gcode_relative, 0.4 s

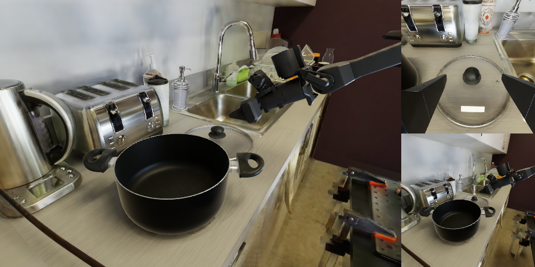R 539 22 135, 86 3 -51, 3 -100 0, 86. Camera 281 609 376, 50 -74 -45, -83 -56 1

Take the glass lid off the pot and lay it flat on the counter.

G91 G1 X-0.8 Y0.4 Z0.9
